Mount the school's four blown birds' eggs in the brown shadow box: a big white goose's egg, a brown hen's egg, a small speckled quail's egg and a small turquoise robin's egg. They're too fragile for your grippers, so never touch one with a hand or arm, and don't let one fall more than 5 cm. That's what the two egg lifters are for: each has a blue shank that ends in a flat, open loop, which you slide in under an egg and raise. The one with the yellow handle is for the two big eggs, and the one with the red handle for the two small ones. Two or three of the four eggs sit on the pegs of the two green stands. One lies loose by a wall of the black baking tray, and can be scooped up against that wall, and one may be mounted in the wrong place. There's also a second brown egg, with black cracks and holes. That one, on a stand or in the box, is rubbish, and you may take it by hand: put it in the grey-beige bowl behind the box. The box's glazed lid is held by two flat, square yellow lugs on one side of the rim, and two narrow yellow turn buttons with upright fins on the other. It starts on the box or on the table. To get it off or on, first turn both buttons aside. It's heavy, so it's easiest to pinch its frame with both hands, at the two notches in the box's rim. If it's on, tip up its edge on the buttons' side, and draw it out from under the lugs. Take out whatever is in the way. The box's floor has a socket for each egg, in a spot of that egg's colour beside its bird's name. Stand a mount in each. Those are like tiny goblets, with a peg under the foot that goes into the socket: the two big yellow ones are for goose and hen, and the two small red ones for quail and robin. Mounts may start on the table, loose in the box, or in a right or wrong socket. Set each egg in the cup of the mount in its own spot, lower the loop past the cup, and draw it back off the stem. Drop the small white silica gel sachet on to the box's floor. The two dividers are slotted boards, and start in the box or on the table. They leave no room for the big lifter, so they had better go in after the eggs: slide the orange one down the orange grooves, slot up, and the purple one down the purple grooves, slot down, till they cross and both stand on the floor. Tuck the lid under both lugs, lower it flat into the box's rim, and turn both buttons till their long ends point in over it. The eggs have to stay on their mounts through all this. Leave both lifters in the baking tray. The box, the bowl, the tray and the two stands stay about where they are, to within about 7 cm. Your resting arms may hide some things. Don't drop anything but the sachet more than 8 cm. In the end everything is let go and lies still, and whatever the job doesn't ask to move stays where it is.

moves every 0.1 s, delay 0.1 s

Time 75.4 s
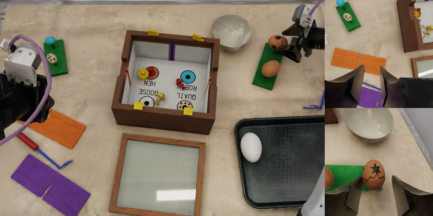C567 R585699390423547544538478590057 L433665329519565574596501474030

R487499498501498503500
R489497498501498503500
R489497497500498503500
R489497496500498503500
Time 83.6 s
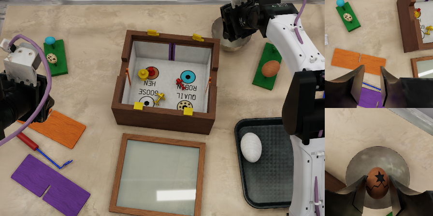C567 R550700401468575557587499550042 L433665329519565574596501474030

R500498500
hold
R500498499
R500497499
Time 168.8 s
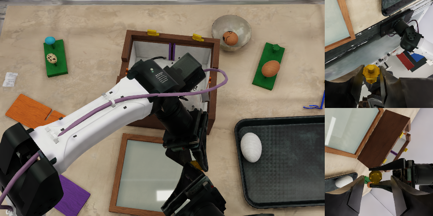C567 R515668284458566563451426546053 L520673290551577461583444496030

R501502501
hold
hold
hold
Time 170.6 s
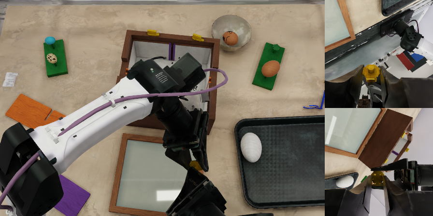C567 R515669284459566563451426546022 L520673290551577461583444496039

hold
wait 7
L494493504
L489486509500499500500
L479476515501499500500
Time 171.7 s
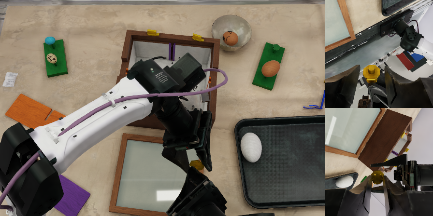C567 R515669284459566562451426546022 L520673290551577461583444496048

L472467519503499500500
L465473521508498501500
L460482518512499503500
L457491513515500505500
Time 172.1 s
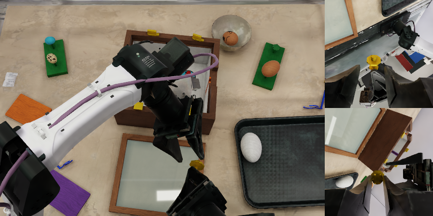C567 R515669284459566562451426546022 L514666296552578465583444497048

L456497513516500506500
L455503515516499507500
L456506518517498507500
L457506519518498507500
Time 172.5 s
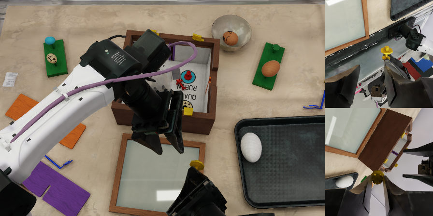C567 R515669284459566562451426546022 L503664298549584477585448490048

L459504521519499506500
L461503524520499505500
L461503525520499505500
L461504525520499506500
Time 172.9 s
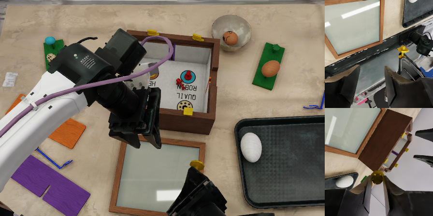C567 R515669284459566562451426546022 L491664302545589492588454485048

L461504525520499506500
L461504525521499506500
L461504525521499506500
L461503526521498506500
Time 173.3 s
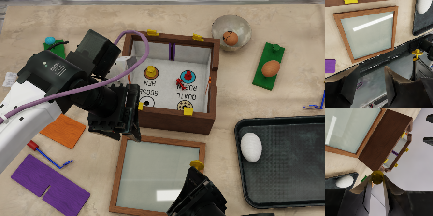C567 R515669284459566562451426546022 L480665306541591507590461480048

L462502527521499506500
L462502527521498506500
L462502527521499507500
L461502527521499507500
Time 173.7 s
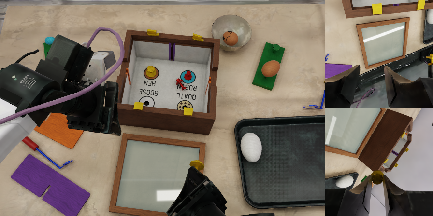C567 R515669284459566562451426546022 L470665311537590524592468477048

L461501528521499507500
L461500528521499507500
L462500528521499507500
L462499528521499507500
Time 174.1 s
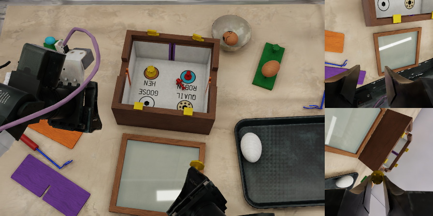C567 R515669284459566562451426546022 L459665315532586539594477475048

L462499529521499507500
L462498529521499507500
L463497529521499507500
L473496524517500506500
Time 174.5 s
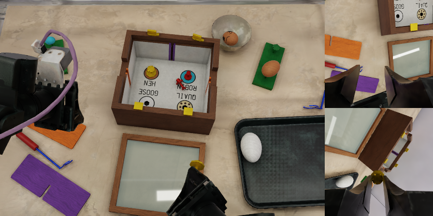C567 R515669284459566562451426546022 L448666319527580553595485474048

L476495523516500506500
L479495522514500505500
L478497520513499504500
L480497518512499504500
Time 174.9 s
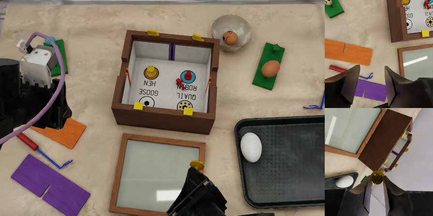C567 R515669284459566562451426546022 L441666323523575563596492474048

L485496516511501503500
L488495515510501503500
L488495515509501502500
L488496514508501502500
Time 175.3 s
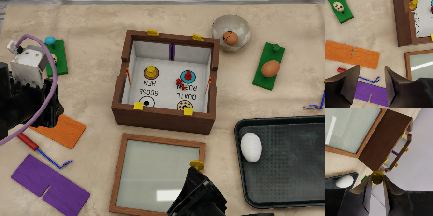C567 R515669284459566562451426546022 L437666325520571568597497475048

L488497513508501502500
L490497512507501502500
L494497510507501501500
L496496510506501501500
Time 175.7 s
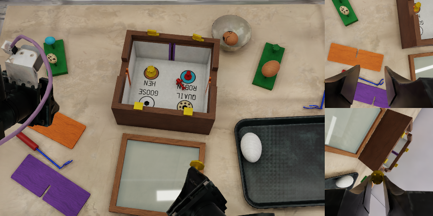C567 R515669284459566562451426546022 L434666326519568570597499475048

L497497509505501501500
L496496509504500501500
L496497508504500501500
L497498507
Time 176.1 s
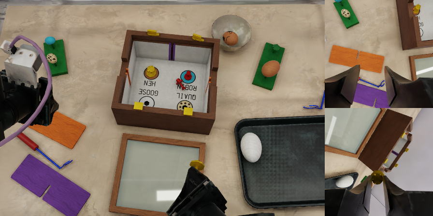C567 R515669284459566562451426546022 L434665327519567572597500474048

L498500505
L499500503
L500501501
hold
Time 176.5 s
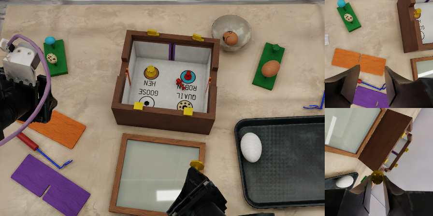C567 R515669284459566562451426546022 L433665329519564574597501474048

L500502499
L500502499
L500502499
L500502499
L500502499
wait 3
L500502499
L501502499
hold
hold
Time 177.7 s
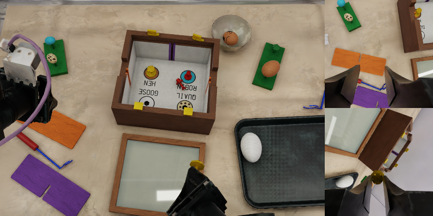C567 R515669284459566562451426546022 L433665329519565574597501474048

hold
R499491501
R498482501
R493472507498500502490
R487463512496500504490
R481465521492500505490
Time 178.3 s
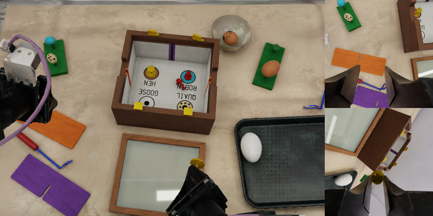C567 R515665285459567562452426547022 L433665329519565574597501474048

R476471526490499504490
R473478526489497504490
R469484527488495505490
R467486527486494506490
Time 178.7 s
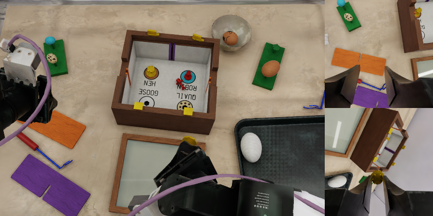C567 R509657295460570559458429557022 L433665329519565574597501474048

R465487529486494508490
R472489519489494507490
R472491518489493508490
R472492520488494508490
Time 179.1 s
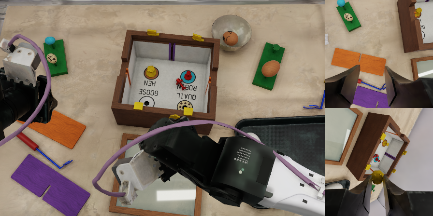C567 R503655306458576550462435566022 L433665329519565574597501474048

R467490530486495510490
R475491523489496508490
R476496521488495509490
R476497520486494510490
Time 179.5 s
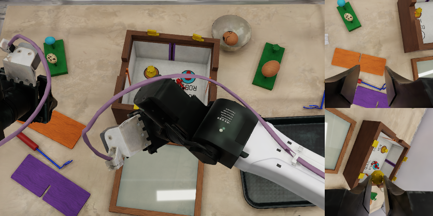C567 R497655316454579541466441574022 L433665329519565574597501474048

R473495523485495511490
R474499531483496512490
R476504529481496512490
R480503518484495511490
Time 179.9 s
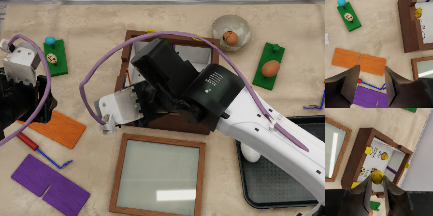C567 R491657326449580531471450582022 L433665329519565574597501475048

R482506516481495512490
R484509515479495513490
R484514518476496516490
R488522519474497516490
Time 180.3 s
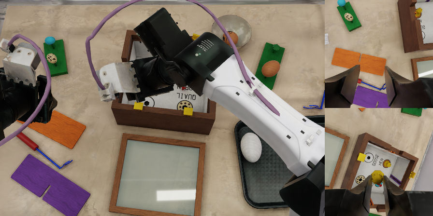C567 R488662336443580517474463589022 L433665329519565574597501475048

R493530512473498516490
R492529506474497516490
R489517499480496515490
R488515497484496515490
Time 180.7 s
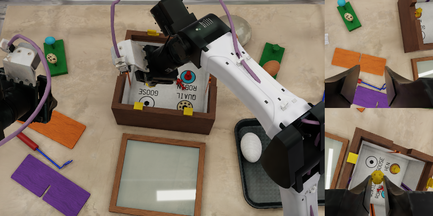C567 R490675344436577500481484597022 L433665329519565574597501475048

R487515498486496515490
R487522499488497514490
R490532498489497512490
R493536497490498509490
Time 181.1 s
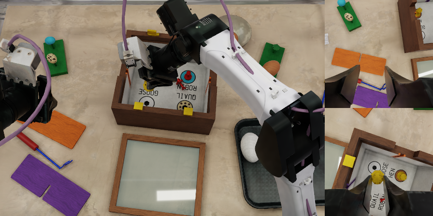C567 R489682345430571491481493598022 L433665329519565574597501475048

R491530495493497508490
R489520496496497508490
R489514496497497508490
R490512495497497507490
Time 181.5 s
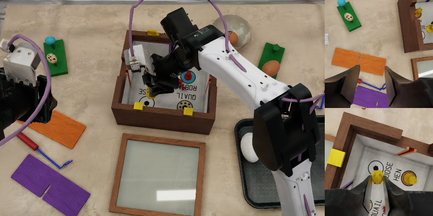C567 R490693346429570488481498598022 L433665329519565574597501475048

R491509495497497506490
R492508493497498506490
R493508493497498505490
R493508492497498505490
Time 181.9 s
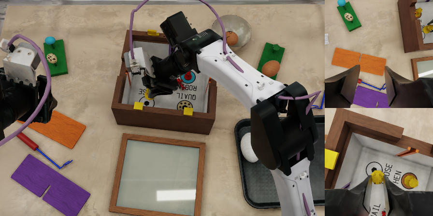C567 R489696346428569488481498598022 L433665329519565574597501475048

R493506494497498505490
R493507494497498505490
R494507493496497505490
R494506492496497505490
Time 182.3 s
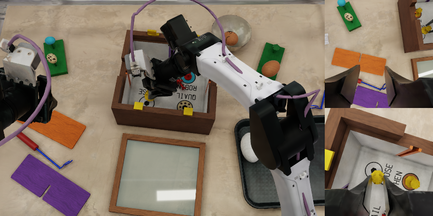C567 R489698347428569489482497598022 L433665329519565574597501475048

R494503492496497505490
R494501491496497505490
R494500491496497505490
R494500491496497505490
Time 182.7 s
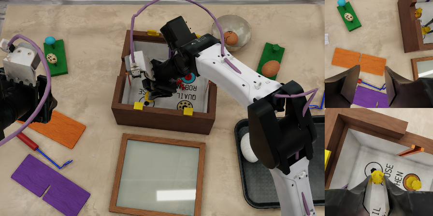C567 R489700347428568488481497598022 L433665329519565574597501475048

R495500492497498504490
R496500495498498503490
R497500497
R498498499
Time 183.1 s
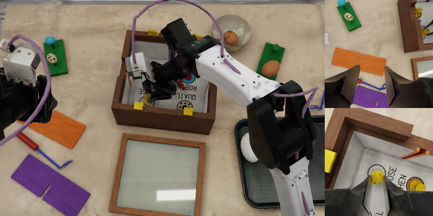C567 R488700345426566485480500598022 L433665329519565574597501475048

R499498500
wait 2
R497500500500499500490
R495502499499499499490
R494502499
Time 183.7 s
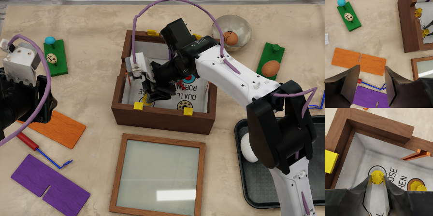C567 R488700344426565484479500598022 L433665329519565574597501475048

R495500499
R495497499
R496496499
R496496500
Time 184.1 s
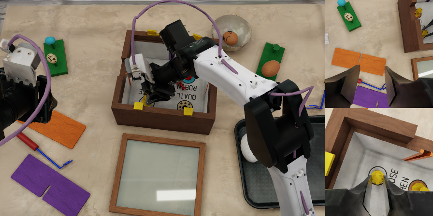C567 R487701344426565483479501598022 L433665329519565574597501475048

R496496500
R497496500
R498497501
hold
hold
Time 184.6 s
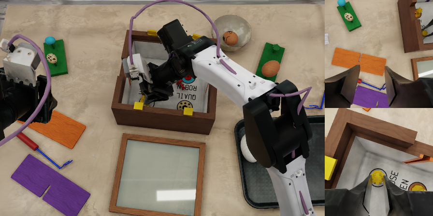C567 R486700344426565483478501598022 L433665329519565574597501475048

hold
R502501501
R501501501
R501501501
R501501501
R501501501
hold
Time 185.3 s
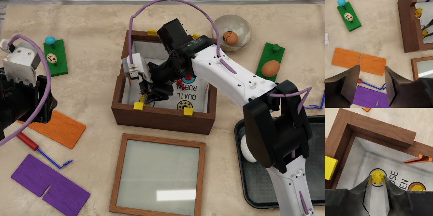C567 R486700344426565483478501598022 L433665329519565574597501475048

R503501503
R505501505
R505500504
R504500504
R503499503
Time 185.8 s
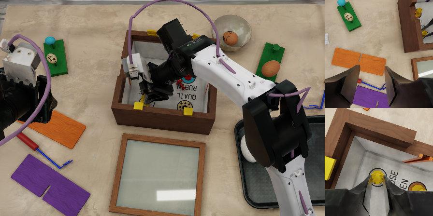C567 R486701344426565482478502598022 L433665329519565574597501475048

R503499503
R503499503
R503499503
R502499503
R502499502
hold
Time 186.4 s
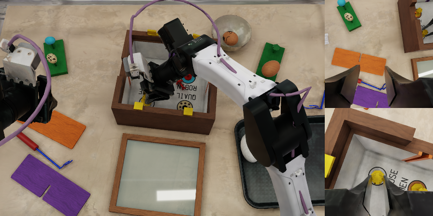C567 R487701345426565483479502598022 L433665329519565574597501475048

hold
hold
hold
R497499498
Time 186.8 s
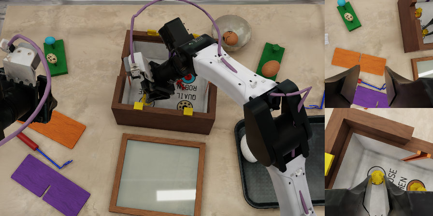C567 R487701345426565483478501598022 L433665329519565574597501475048

R496499496
R496500497
R497500498
R497500498
R497500498
R498500498
R497499498
R497500498
R498500498
R498500498
R499500498
R500500498
R501501498
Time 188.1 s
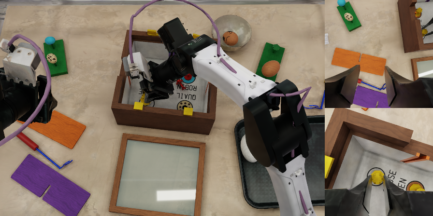C567 R486700345426565483478501598022 L433665329519565574597501475048

hold
hold
hold
hold
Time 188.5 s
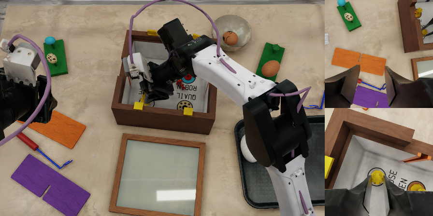C567 R486701345426565483478501598022 L433665329519565574597501475048

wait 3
R500498500
R500498500
R500498500
R500498501
R500498500
R500498501
R500500500499499500490
R500503500
R500506500
R500508500498500499490
R500510499
R501513499497500499490
R501513499497499499490
R501513499497499499490
R501512499497499499490
R501512499497500499490
R501512499497500499490
R501511499497500499490
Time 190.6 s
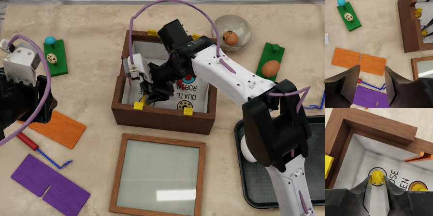C567 R486702344427566482478502598022 L433665329519565574597501475048

R500508499
R500504500
R500504499
R500500499
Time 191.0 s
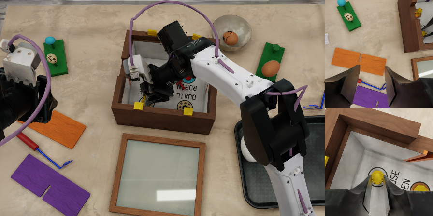C567 R486703344427566482478503598022 L433665329519565574597501475048

R501496499
R501493500502500501490
R500490501505500502490
R500490501505500502490
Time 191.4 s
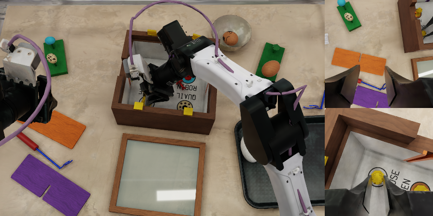C567 R486703344427565481478504598022 L433665329519565574597501475048

R501491501505500502490
R501491501504500502490
R501491501504500501490
R501491501504500501490
